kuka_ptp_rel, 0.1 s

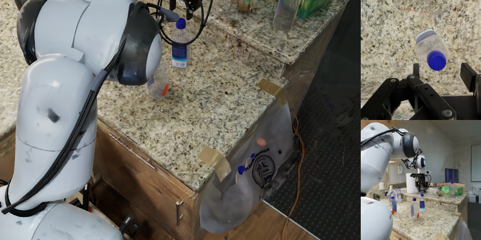R joints 17 32 6 -74 -2 106 24, 663 265 215, -1 0 -100, 0 100 0, 60. Camera -9 -287 882, 45 37 -81, 64 -77 0

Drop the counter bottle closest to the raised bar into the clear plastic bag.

PTP_REL {A1 0.01, A2 0.35, A3 -0.03, A4 -0.70, A5 -0.03, A6 0.96, A7 0.02}
GRIP(60.1)
